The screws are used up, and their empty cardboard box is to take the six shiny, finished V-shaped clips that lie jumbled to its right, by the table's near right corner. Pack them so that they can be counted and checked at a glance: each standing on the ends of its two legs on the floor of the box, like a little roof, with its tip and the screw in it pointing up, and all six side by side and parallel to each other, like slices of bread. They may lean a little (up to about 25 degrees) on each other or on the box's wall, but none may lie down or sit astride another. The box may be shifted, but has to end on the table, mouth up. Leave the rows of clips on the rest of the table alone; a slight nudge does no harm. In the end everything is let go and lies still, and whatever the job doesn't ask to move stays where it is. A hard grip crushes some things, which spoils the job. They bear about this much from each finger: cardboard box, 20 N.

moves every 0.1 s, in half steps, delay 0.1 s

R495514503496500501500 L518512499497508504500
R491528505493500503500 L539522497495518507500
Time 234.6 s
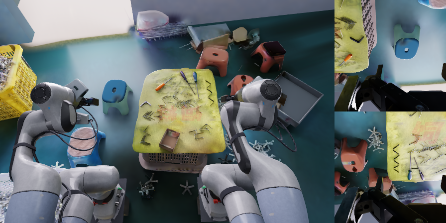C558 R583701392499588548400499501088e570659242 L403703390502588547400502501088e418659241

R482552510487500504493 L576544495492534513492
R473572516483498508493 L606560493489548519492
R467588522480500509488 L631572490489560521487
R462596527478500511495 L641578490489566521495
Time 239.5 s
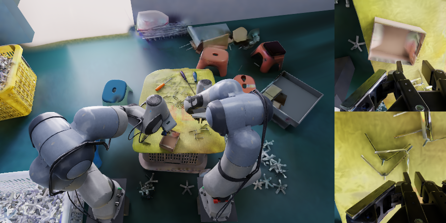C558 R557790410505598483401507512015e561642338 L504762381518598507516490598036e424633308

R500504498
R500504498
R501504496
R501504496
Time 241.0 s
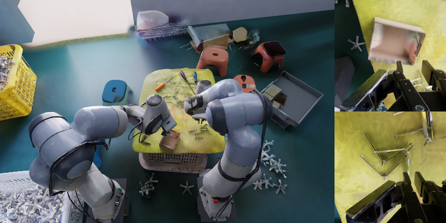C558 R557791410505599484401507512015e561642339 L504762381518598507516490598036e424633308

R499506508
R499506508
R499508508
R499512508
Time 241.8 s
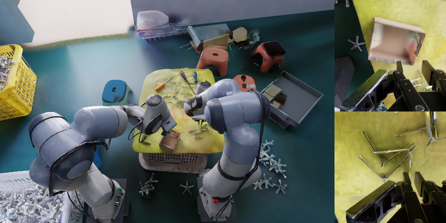C558 R558795410506598484401508512015e560643341 L504762381518598507516490598036e424633308

R497512504
R498512502
R498510502
R498506502
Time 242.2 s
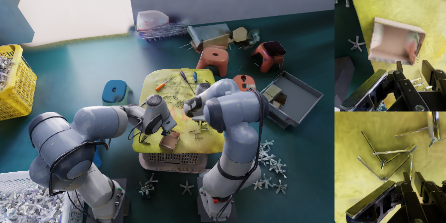C558 R558796410506598484401508511015e560644343 L504762381518598507516490598036e424633308

R498504502
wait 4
R496500501
R496500501
R496500501
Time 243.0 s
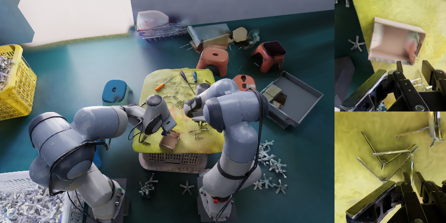C558 R558797410506598484401508512015e560644343 L504762381518598507516490598036e424633308

hold
hold
hold
hold
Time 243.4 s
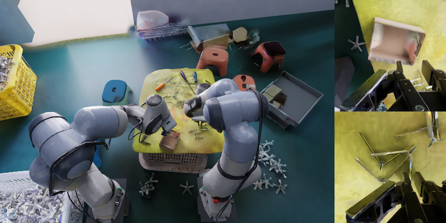C558 R557797409505598483401507512015e560644343 L504762381518598507516490598036e424633308

R502500502500500500484
R502500502500502500484
R502500502500502500486
hold
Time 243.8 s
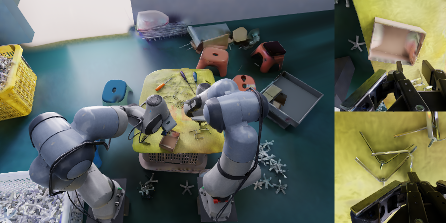C558 R557797410505599484401507512002e560644343 L504762381518598507516490598036e424633308

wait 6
R502494498
R500486498
R500474498
R500462498
R500440498
R501420496
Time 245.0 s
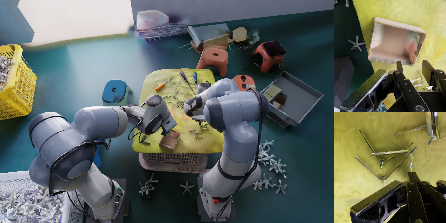C558 R557796410505599483401507513002e560644343 L504762381518598507516490598036e424633308

R501398494493498507498 L510494503504506503500
R499384490484496514498 L519488509505512505500
R470378484465490535498 L532478517509520507500
R438380479448486553498 L545468527513526510500
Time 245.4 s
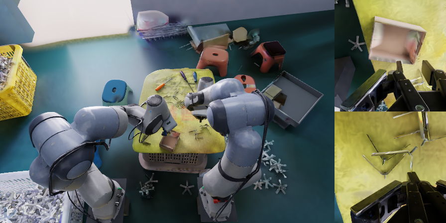C558 R557786410501597477401503512002e562642338 L505762381518598507518489598036e424633308

R398406478438482570498 L552466534514530514500
R370436480435480576498 L555468538516532516500
R355468482432482579498 L559480541514532516500
R349490483430482581498 L561490541514530516500
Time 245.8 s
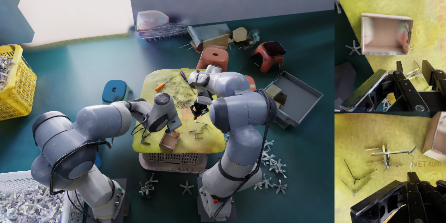C558 R542769404470581449405471509002e564644342 L512757384516598512531484594036e426634309

R367502481435484574498 L555504538512526516500
R388504480442488569498 L551512538510522514500
R421504475454492552498 L542514532509518511500
R448498470462496539498 L535512527507516511500
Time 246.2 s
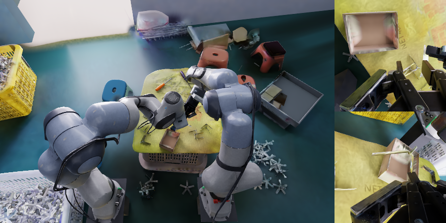C558 R522770400449545426421441518002e564659362 L519757388512598515543481588036e432635313

R473490480477498523498 L523506521505510509500
R488480488486498510498 L514500516505508507500
R497474495495498503498 L506496513505506507500
R498472498 L503492510503504505500
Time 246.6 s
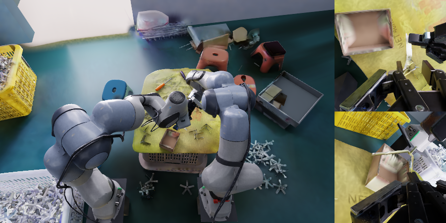C558 R517773397445528422430434526002e565668369 L522759389511598515547481586036e435636316

R498474498 L503492508503504505500
R499476494 L503492508503504505500
R499480494 L503494508503504505500
R501484494 L503496505
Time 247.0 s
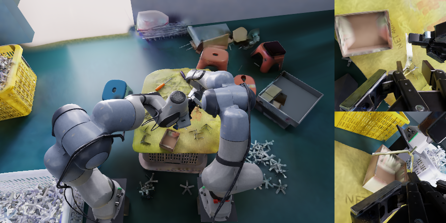C558 R517771397445527421430433526002e565668369 L522758390510598516548481586036e435636316

R503492494
R503496494
R503502492 L502504498
R503504492 L502504498
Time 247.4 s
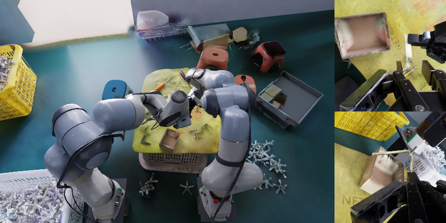C558 R517769398445527421430433525002e565667368 L522758391509598517550481585036e435636316

R503504492
R503502494
R502502498
hold
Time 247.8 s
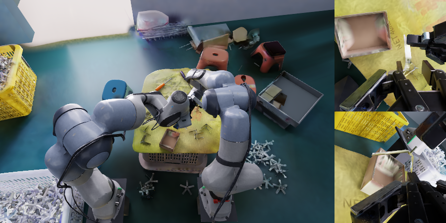C558 R517770397445527421430434526002e565667368 L523758390509598516549481585036e436637317

hold
hold
R502504500
R502504500
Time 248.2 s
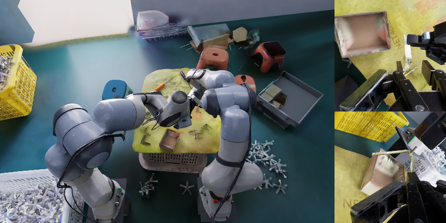C558 R517769397445527421430434526002e565667368 L523758390509598516549481585036e436637317

R500504500
hold
hold
hold
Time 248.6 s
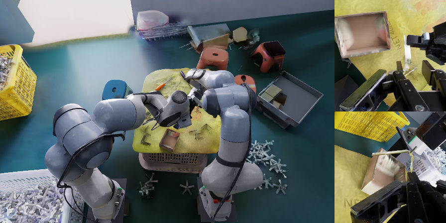C558 R517770397445527421430434526002e565667368 L523758391509598516549481585036e436637317

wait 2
L499510504505496493500
L499522508510492485500
L499534508508494487500
L495544503505496491500
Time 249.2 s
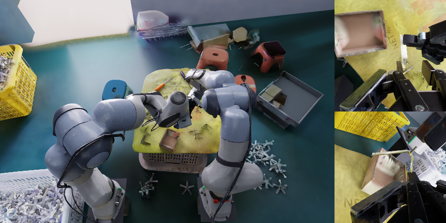C558 R517770397445528421429434526002e565667368 L523759392512597519546477586036e436637317

L497540504
L499534504
L499522504
L500514502
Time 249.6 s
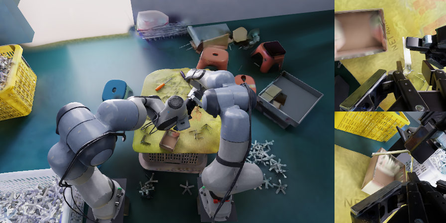C558 R517770397445528421429434526002e565667368 L523764392514597521545475586036e438637319

L498506502
L498504502
L498502502500500498486
L498502502500500498486
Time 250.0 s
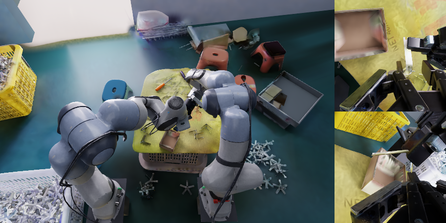C558 R517770397445528421429434526002e565667368 L524765392514597521545475586036e438638319

L496504501500500500487
L496504501
L496504499
L496502501
